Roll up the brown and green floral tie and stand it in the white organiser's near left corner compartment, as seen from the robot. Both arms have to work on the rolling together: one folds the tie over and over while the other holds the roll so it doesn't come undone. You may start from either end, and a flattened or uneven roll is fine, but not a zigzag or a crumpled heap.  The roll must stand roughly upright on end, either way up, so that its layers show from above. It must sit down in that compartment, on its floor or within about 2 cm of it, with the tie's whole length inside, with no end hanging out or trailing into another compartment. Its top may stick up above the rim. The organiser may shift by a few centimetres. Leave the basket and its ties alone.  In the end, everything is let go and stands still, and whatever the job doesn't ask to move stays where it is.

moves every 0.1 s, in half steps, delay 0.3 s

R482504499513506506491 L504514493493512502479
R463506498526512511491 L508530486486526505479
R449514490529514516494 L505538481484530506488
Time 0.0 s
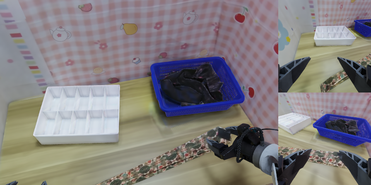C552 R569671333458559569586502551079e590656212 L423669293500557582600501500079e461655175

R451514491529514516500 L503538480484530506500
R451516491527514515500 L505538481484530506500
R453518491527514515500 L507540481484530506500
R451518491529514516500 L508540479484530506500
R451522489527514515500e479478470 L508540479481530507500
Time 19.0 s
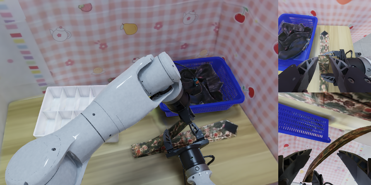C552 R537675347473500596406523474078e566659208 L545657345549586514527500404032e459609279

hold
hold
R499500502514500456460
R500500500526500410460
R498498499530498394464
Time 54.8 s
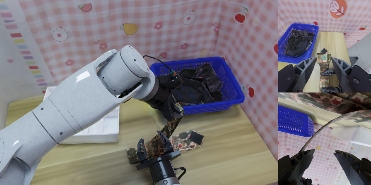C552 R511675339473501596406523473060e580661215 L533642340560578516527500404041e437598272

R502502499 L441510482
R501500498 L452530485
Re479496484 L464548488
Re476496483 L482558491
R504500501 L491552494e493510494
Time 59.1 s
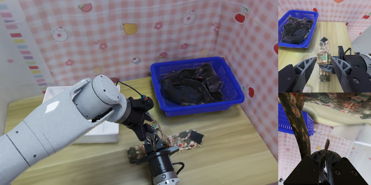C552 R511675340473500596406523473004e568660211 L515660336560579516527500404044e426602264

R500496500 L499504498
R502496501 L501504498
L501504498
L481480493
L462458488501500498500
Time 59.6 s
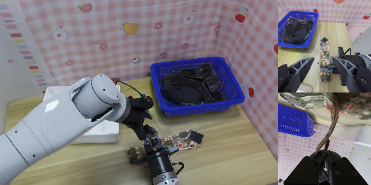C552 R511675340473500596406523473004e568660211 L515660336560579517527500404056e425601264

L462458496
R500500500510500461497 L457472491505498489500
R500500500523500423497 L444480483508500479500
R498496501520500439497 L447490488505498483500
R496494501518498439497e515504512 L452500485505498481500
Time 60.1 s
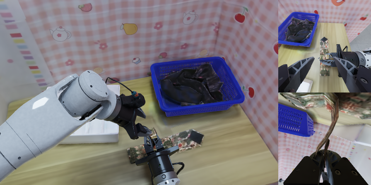C552 R511675340473501596410534474004e570660212 L509653333563576517526500403056e420600258

R496498501523498421497e523504514 L446504479507500475500
R499496502518500441497 L444510485503498480500
R498496501518500439497 L448512486504498478500e480532451
R496496501524498419497 L443514483507500473500e482538445
R496494501518498439497 L445520487505496481500
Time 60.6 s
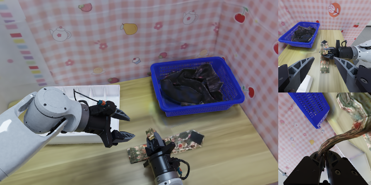C552 R512676340474501596454588487004e577661216 L494653329577560521526500403056e410605243

R494492500520498439497e525502523 L450522487505498481500
R494494500524498419497 L446522484507500475500
R498494501518498439497 L445528487503496482500
R496490501519498443497 L452528487503498482500
R496496501520500433497 L454524486506500479500
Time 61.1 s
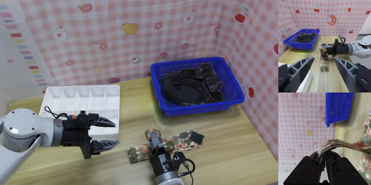C552 R512676340474501596515599503004e584662222 L482657325587543524526501403056e407610235

R496494501518498439497e507500512 L449532488503496482500
R494494500511498468497e498500501 L471518494501496490500
R499498502507500475497 L478514496502498492500
R498500499509500467497 L479510494505500491500
R498496501510500470497 L477514494503498490500
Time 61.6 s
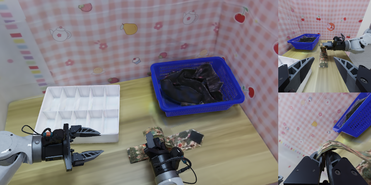C552 R511675340473500596558579517004e589661227 L472663321592529526527500404056e407615231

R496496501509500475497 L482510497502500492500e507520498
R496498501506498479497 L486510498502500494500
R498500501505498483497 L489506501
R498496501506500487497 L490504499501498496500
R498498501505500489497e495502497 L492502498502500494500
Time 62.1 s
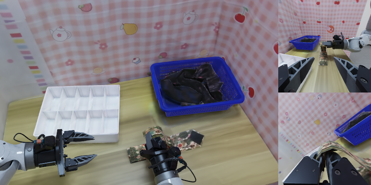C552 R511675340473501596576561521004e590661228 L467665320594521526527500404056e408618230

R498500501503500488497 L492506498
R500500500504500486497 L492506500501500496500
R498500499503500490497 L494502500
R496500499513500452497
R496500499524500411497
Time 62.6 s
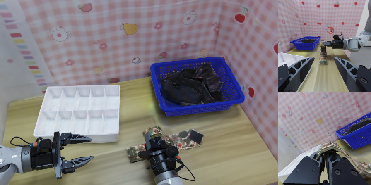C552 R511675340473500596583550523004e591661230 L465667319595518526527500404056e409620230

R496496501529498400497
R496494501529498398497e512498524
R498494501529498398497e512498526
R498496501529498400497
R498494501531498399497
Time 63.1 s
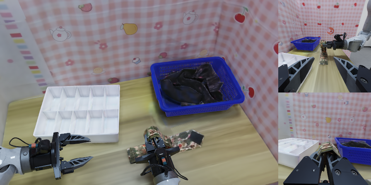C552 R511675340473501596591468526004e594661236 L464667319595517527527500404056e409620230

R495496503531498399497
R493498502529498398497
R493496502530498396497
R493492502532498397497e515478568
R495492505532496397497e504490530
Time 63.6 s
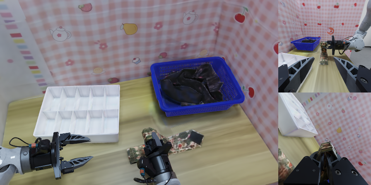C552 R512676340474501596533406510004e598658246 L464667319595517527527500404056e409621231

R501498502532500388497
R509500505539504372497
R515492506547506357497
R520486510554506345497e501500498
R532484513559510336497e502502492
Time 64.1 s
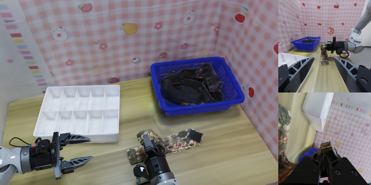C552 R508676339469503595462408490004e601655257 L464667319595517527527500404056e409620231

R542484513562514332497e504498499 Le497490505
R540482513562514339497 Le497490505
R528480510555510355497
R511484507532504418497
R501490504510500478497
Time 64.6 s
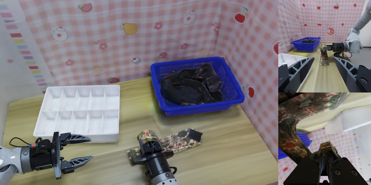C552 R510677339471503596404497471004e602653260 L465666319595517526527500404056e409620231

hold
hold
hold
hold
hold
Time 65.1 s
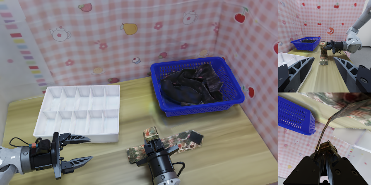C552 R511675340473500596410534474004e602652263 L464667319595517526527500404056e409619231

hold
hold
R498462499
R494426500
R493402504
R495402505501498502497
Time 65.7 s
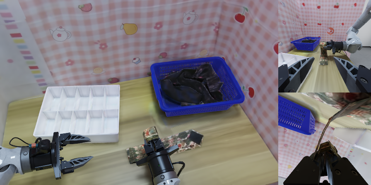C552 R511673340473501596410535474004e603651264 L464667319595517526527500404056e409619231

R495402505503496503497
R493402504503494503497
R491404504504492501497e516474527
R491400504506490502497e515472529
R491400504507488504497
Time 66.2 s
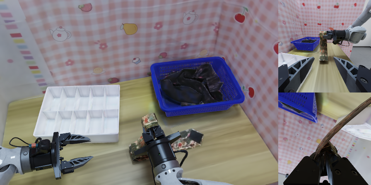C552 R509650341470501595410534472004e606647268 L464667319595517526527500404056e409619231

R493400502505488503497
R494402500506484502497
R492398500505480503497
R494400498506476502497
R495398497506472502497
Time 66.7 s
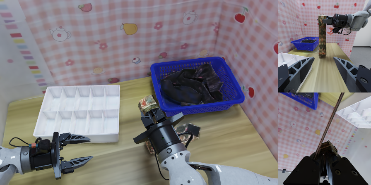C552 R506627340459498591414534462004e611639273 L464667319595517526527500404056e409619231

R497404495506468502497
R498406493507464504497
R500414492506464502497
R502422492506466502497
R504426493506466502497
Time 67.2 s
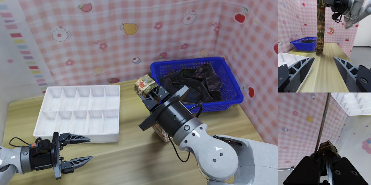C552 R502605338434495575428533438004e621624276 L464667319595517526527500404056e409619231

R504432493504466501497
R505432489506468502497
R504434486505468503497
R503438482503466503497
R503440482503466503497
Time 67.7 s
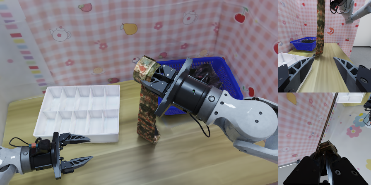C552 R501587332411493545456533417004e629609273 L464667319595517526527500404056e409619231

R503440480503466505497
R500438477502464507497
R495436480502464507497
R492432483500464506497
R485426488500464508497
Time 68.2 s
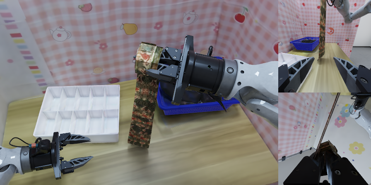C552 R501575325402491516482534407004e627608277 L464667319595517526527500404056e409619231

R478422490501464511497e420518574
R473418493501464511497e411506576
R471414494499464510497
R482444499500480508497
R491478502501494504497
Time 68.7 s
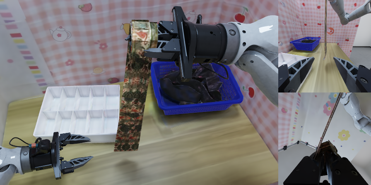C552 R497559321403486482512533407004e614612290 L464667319595517526527500404056e409619231

hold
hold
hold
hold
hold
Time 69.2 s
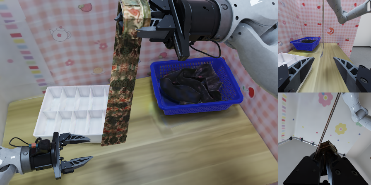C552 R494552321405483473520534408004e605611298 L464667319595517526527500404056e409619231

hold
hold
hold
hold
hold
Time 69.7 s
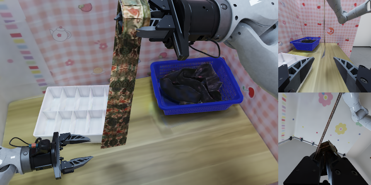C552 R494552321405483473520534408004e604611298 L464667319595517526527500404056e409619231

hold
hold
hold
hold
hold
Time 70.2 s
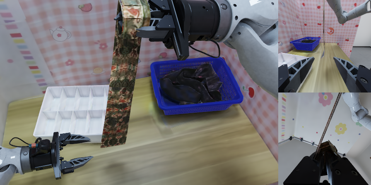C552 R494552321405483473520534408004e604611298 L464667319595517526527500404056e409619231

hold
hold
hold
hold
hold
hold
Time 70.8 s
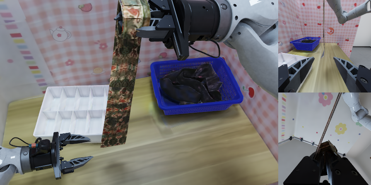C552 R494552321405483473520534408004e604611298 L464667319595517526527500404056e409619231

hold
L523506506500500500470
L546512512500500500470
L558514509499502498482
L548514507
L538512506
L524508502
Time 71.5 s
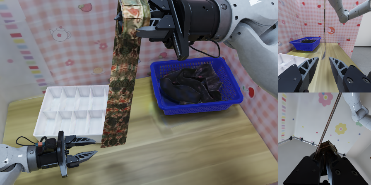C552 R494552321405483473520534408004e604611298 L471668321595517527528500404027e410620232

L520506501
L520508503
L522506502
L518506501
L516504502
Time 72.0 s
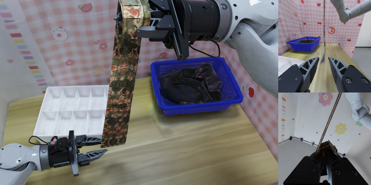C552 R494552321405483473520534408004e604611298 L477670323595517527527500404027e411622235

L514504502
L514504502
L515506500
L513506499
L509504498
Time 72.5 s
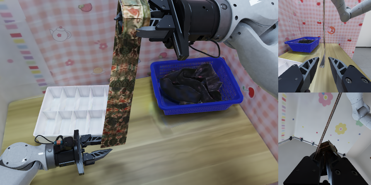C552 R494552321405483473520534408004e604611298 L480671324595517527528500404027e412623236

L506502500
L504502499
L504502499
hold
hold
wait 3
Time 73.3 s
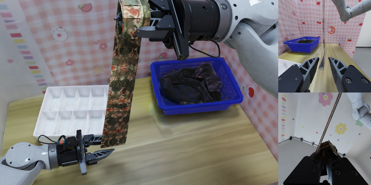C552 R494552321405483473520534408004e604611298 L481671324595517527527500404027e412623236

L500500500500500500494
L500500500500500500494
L500500500500500500488
L500500500500500500488
L500500500500500500490
L500500500500500500493
L500500500500500500495
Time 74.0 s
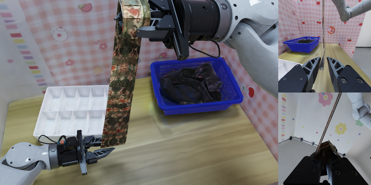C552 R494552321405483473520534408004e604611298 L481671323595517527527500404012e412623236

L500500500500500500495
hold
hold
L498500499500500500504
hold
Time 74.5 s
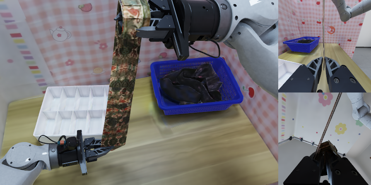C552 R494552321405483473520534408004e605611297 L481671323595517527527500404004e412623235

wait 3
R498528506498500499524 L511492480
R497558512498500499524 L523486459
R496578515499500498517 L531482446
R496580515 L534472449
R496578515 L533460453
R495580517 L533456453
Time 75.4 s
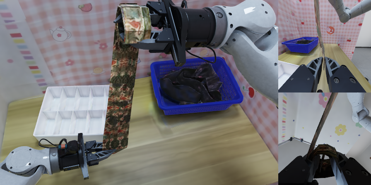C552 R494560323405482473519535408026e605614296 L485669317595517527528500404004e409621231

R496574515 L532446465498500499500
R496570514 L531436475
R497566512 L528428481498502499500
R495560509 L524426486e494488478
R496554507 L523424492501500498500e495492480
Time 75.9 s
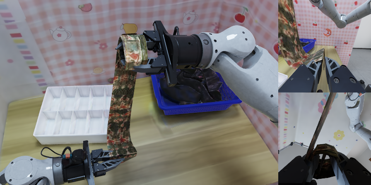C552 R493577327405483474519535408026e606619293 L493658308595517527528498404004e405615222

R497548505 L523426492499498498500
R498544506 L521428491
R499538504 L520424493500500500500
R498536501 L520424495
R498530501 L518424496498500499500
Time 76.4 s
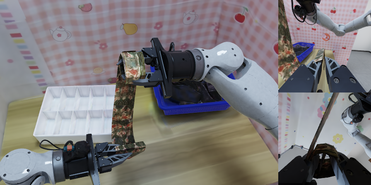C552 R492589329405483474519534408026e606623292 L498641305595517527528494404004e403611218

R498528499 L518424496
R498524499 L516424496500500500500
R499524498 L515424498499500498500
R501522498 L515424500498500499500e502500509
R501520498 L516426500498500499500e503502513
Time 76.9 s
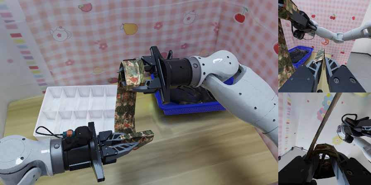C552 R492596330405483474519534408026e606625291 L503622304595517527529491405004e402607218

R499518498 L516422502499500498500
R499518498 L513424506496500499500
R499518498 L515422506496500499500
R499514498 L511422511497500497500
R499512498 L510424515497498497500
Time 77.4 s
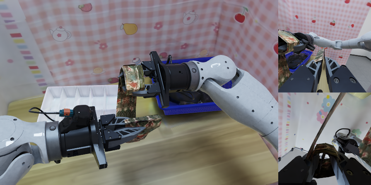C552 R492600330405483474519534408026e606626290 L506605305595518526529485405004e403606221

R501510498 L508426517496498499500
R501508496 L507426520496500499500e512498549
R502506494 L504426530495498497500e517498554
R500504494 L502426532493498496500
R503504490 L497436541490498497500
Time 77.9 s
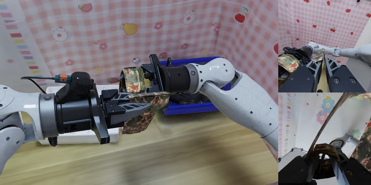C552 R492602330405483474519534408026e606627289 L509585309595518526530478407004e405602232

R504504486 L494444554491498495500
R506504487 L491452558491496495500
R507502483 L486476560489496495500
R508502477 L482496568488498497500e516474531
R509502475 L479510569486498496500e517472529
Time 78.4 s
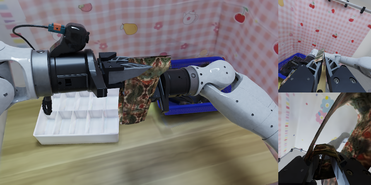C552 R492602328405483473520534408026e607627288 L508573320595517526531469410004e409600243

R509502475 L479524563490496497500
R509502475 L479538556492498498500
R509502475 L480544553490498497500
R508504477 L479552548490498497500
R508504479 L479558540494498498500
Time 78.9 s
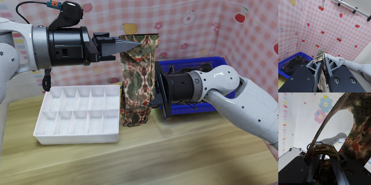C552 R494602322405483474520534408026e611627286 L503576335595517526531460414004e413597250

R505502481 L479562538494498498500e506502508
R504502485 L481562532494500498500e508504510
R506502487 L482566530494500500500
R505502489 L483564531
R504500493 L483568526496498499500
